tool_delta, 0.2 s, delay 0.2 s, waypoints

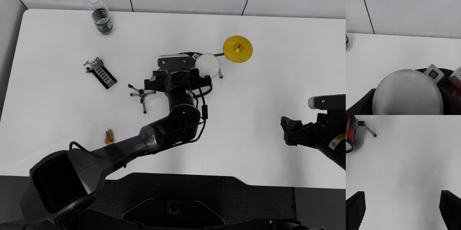R 291 590 150, -7 82 57, 99 2 10, 76. L 6 673 316, -8 56 83, 100 2 8, 57. Camera 864, 0 96 27, 100 0 0

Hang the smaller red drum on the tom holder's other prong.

R500500501500500500499 L497501504501499499459
